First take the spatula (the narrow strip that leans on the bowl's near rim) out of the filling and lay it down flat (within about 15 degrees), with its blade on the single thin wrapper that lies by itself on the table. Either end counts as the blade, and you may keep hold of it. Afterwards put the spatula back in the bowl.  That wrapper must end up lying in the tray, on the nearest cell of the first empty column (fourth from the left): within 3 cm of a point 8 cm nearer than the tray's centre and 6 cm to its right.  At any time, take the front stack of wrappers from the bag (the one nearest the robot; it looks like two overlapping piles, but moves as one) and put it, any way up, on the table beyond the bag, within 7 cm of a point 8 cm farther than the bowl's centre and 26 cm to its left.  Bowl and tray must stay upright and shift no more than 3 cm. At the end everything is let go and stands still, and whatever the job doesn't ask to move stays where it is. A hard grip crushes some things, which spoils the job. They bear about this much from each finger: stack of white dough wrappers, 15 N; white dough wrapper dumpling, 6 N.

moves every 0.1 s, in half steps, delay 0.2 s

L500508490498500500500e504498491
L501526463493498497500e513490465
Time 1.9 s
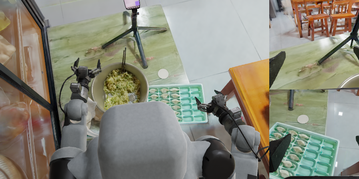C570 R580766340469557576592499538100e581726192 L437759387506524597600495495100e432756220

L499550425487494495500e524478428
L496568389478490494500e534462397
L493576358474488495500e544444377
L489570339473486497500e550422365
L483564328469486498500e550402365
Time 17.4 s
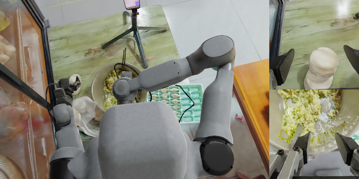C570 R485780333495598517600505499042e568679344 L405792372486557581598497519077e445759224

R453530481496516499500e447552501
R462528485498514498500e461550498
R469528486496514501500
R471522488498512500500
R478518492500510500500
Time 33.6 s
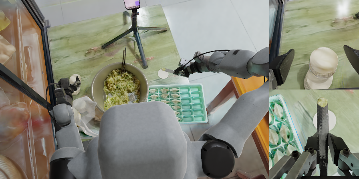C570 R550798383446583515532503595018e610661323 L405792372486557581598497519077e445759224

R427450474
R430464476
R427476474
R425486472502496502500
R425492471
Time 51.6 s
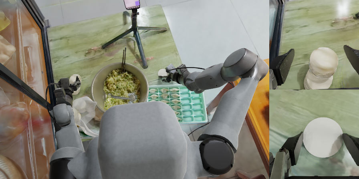C570 R539827392456578545574503567069e596682334 L405792372486557581598497519077e445759224

hold
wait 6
R500500500500500500495
R500500500500500500495
R500500500500500500495
hold
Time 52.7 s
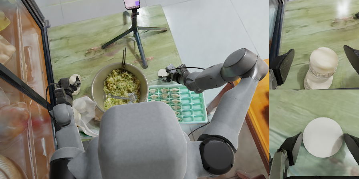C570 R539827392456578545574503567066e596682334 L405792372486557581598497519077e445759224

hold
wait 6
R500484500
R500468500
R503448493
R507438484500502500500
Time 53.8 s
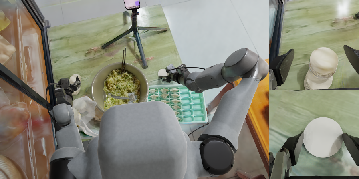C570 R539824392456578545574503567065e598679333 L405792372486557581598497519077e445759224

R511440473500506500500
R512446467500506500500
R510464467
R508476478498504500500
R504488489
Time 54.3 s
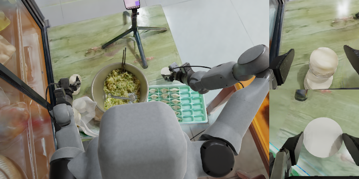C570 R543811386458578547577503564065e604669329 L405792372486557581598497519077e445759224

R499494494e511500492
Re507502494
hold
hold
hold
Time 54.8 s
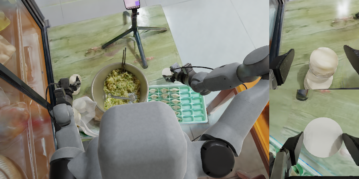C570 R543809385459578547578503563065e607666327 L405792372486557581598497519077e445759224

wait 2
R510500480500504502500
R519500461500508502500
R530504439498510500500
R530498435500512500500
R530498435500512500500
R527500433498512500500e539506463
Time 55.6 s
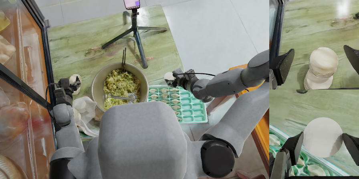C570 R549809375462578550582503557065e611667323 L405792372486557581598497519077e445759224

R529500433498512500500e543508459
R530500428498512500500
R520502449498508500500
R521502451498510500500
R525498444502512500500
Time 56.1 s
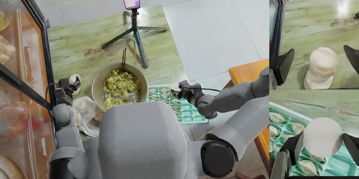C570 R556810360468578553588503548065e620668314 L405792372486557581598497519077e445759224

R531504424498512500500e541518449
R519504445496508501500e535514454
R523504450498510500500
R525500444500512502500
R534508426498514500500
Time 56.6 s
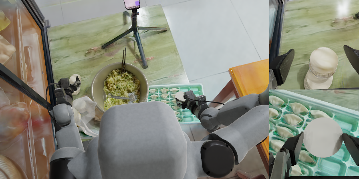C570 R562809348473577557592503540065e627671305 L405792372486557581598497519077e445759224

R521506451498508500500e530518447
R517518454498506500500e526528450
R522524457500510500500
R520526459498508500500
R515526472
